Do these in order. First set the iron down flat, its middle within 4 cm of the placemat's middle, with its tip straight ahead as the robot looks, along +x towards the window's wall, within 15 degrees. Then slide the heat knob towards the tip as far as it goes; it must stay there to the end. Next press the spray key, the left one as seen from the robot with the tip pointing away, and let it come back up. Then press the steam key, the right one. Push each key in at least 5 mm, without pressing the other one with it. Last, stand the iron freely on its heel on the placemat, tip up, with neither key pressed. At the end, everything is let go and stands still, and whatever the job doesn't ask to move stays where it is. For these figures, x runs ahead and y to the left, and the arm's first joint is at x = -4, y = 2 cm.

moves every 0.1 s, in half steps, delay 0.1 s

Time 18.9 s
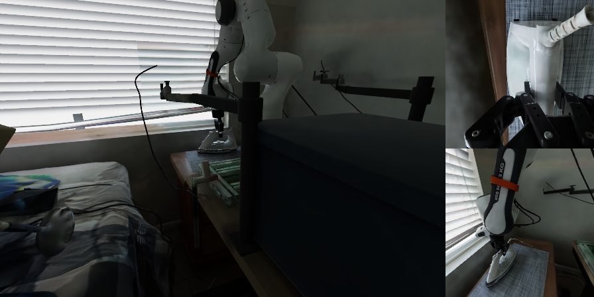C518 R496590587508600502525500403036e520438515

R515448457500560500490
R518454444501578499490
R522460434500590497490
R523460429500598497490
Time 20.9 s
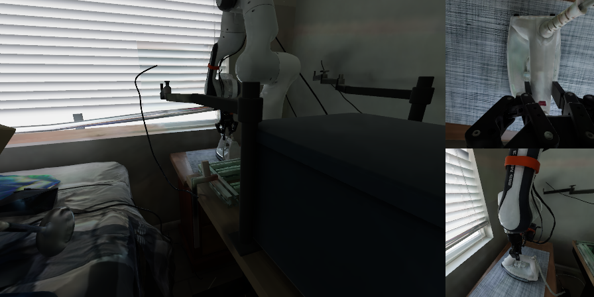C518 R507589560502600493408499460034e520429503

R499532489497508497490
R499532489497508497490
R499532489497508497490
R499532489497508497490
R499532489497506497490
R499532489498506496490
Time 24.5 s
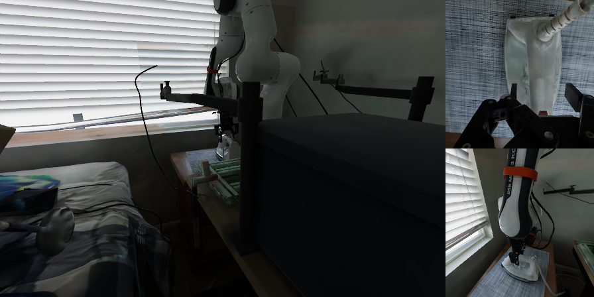C518 R506593558502600491407498463070e521431506

R510514468490494550500
R515516468490496559500
R513518479493498553500
R502522486493498544500
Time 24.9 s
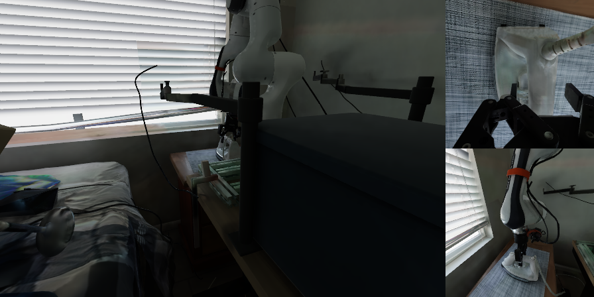C518 R509594553475596485412471463070e534431510

R484530491492498536500
R466534496493498532500
R458536502493498526500
R458536505494500524500
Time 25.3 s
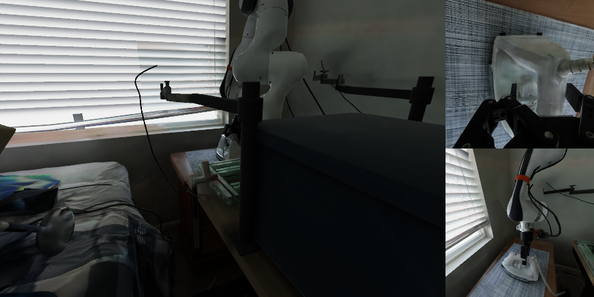C518 R509596550460590481418456464070e545434513

R468530509497500516500
R475524510498502511500
R481518510499502507500
R484514509
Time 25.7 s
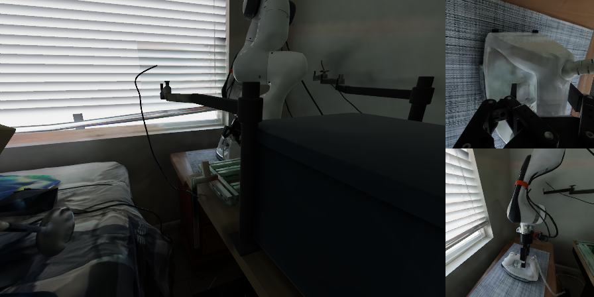C518 R507598550455587480420451465070e548437516

R484512509
R485512508
R489512506
R493512505
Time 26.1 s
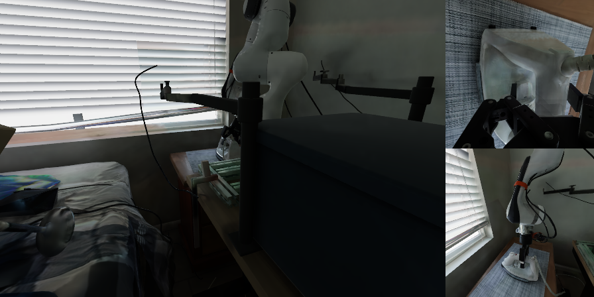C518 R505598551454587480421450465070e549438517

R499508504
R500504503
hold
hold
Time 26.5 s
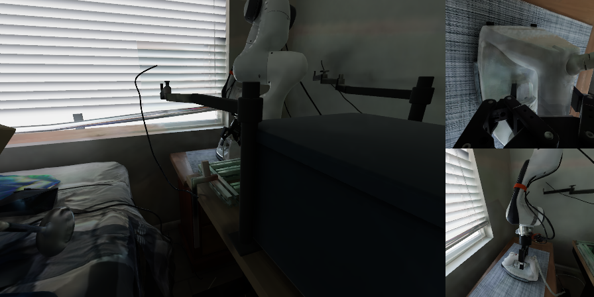C518 R505600551453586479421449466070e550439519

hold
hold
R504498501
R506500503
R505500507
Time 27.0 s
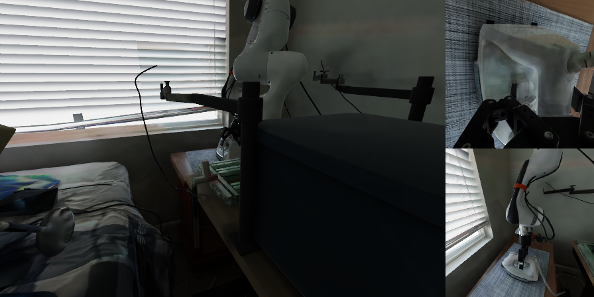C518 R505600552453586480421449465070e550439519

R502500510
R497500519
R494500524
R490500529
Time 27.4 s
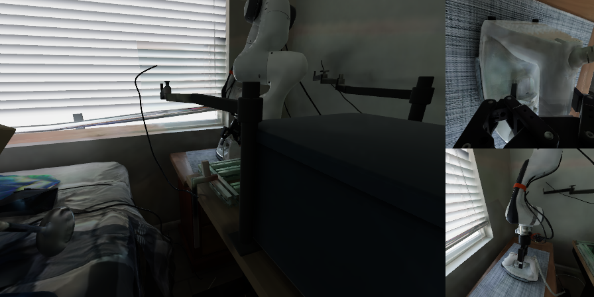C518 R505599554453586481421450465070e550439519

R487502529
R487504521
R491506510494500497500
R495506503494500497500
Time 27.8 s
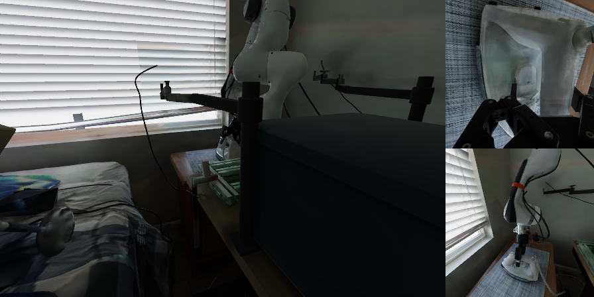C518 R504599557453587483421450465070e549440519

R495506503494500497500
R495506503494498497500
R496506502494498497500
R494506500
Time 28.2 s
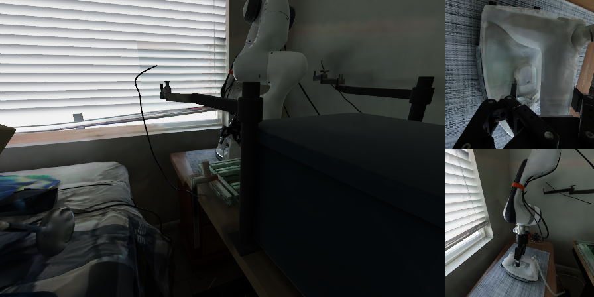C518 R504599557454587482420450465070e549440519

R493504502
R494504500
R494504500
R502498486500498500500
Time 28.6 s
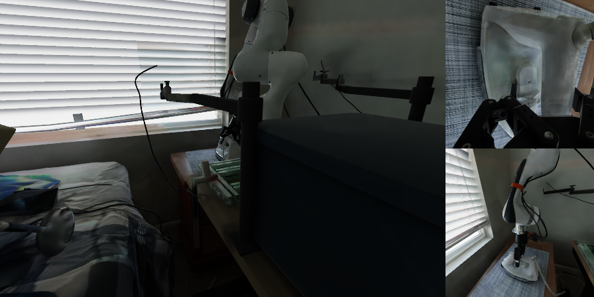C518 R503599557454587481420450466070e547440520

R510492474501498496500
R517478478506498487500
R523464480510498477500
R529442488516498464500
R534420492520500454500
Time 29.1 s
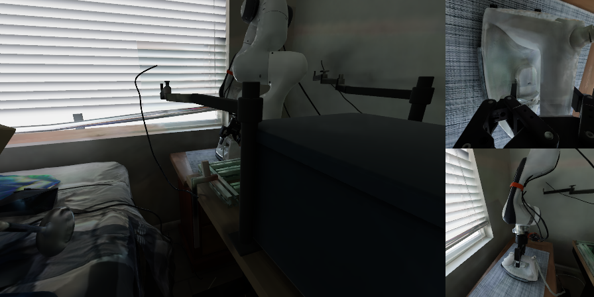C518 R504598557460590482418456464070e543437517

R521398503524500449500
R508382509525500448500
R489400515523502456500
R477424517521504465500
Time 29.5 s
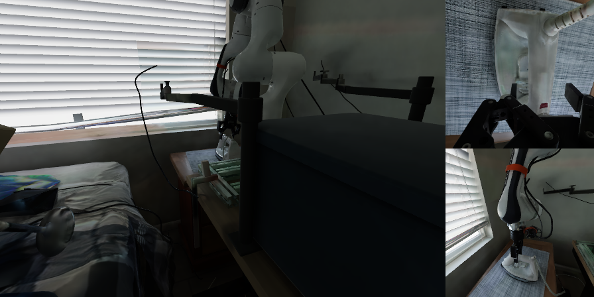C518 R503587562485598491410482459070e531429507

R464458516514504475500
R458486516512504481500
R453502520508504485500
R447508523506504487500
